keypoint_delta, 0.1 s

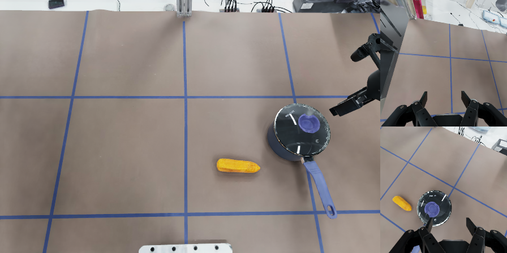R 421 572 289, -8 99 12, 85 1 52, 88. L -896 523 185, 11 95 30, 99 -13 3, 88. Camera 786, 2 93 36, 100 -3 0

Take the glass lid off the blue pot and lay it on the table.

R451514473500500496491500510
